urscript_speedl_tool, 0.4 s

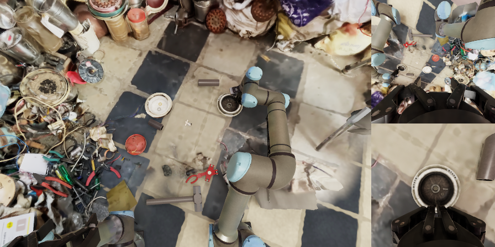R 344 1074 505, -1 100 0, -16 0 99, 7. L -239 427 -81, -6 88 47, -99 -1 -10, 87. Camera 1151, 0 95 31, 100 0 0

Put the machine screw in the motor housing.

speedl(in_tool([0.000, 0.001, 0.109, 0.00, 0.00, 0.00]), a=5) # right
rq_move(255) # right
speedl(in_tool([0.000, 0.000, 0.000, 0.00, 0.00, 0.00]), a=5) # left
rq_move(2) # left
